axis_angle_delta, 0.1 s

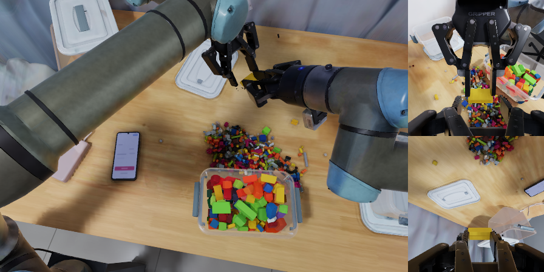R 528 -40 314, 48 61 -64, -79 62 0, 33. L 544 -18 305, -39 -51 -77, -79 62 0, 60. Camera 151 3 804, 41 8 -91, 17 -98 0

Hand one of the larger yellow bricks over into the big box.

right position: 0.0 0.0 0.0; gripper: 0.0
left position: 0.0 0.0 0.0; rotation: -0.68 -0.14 -0.72 0.1; gripper: 5.7
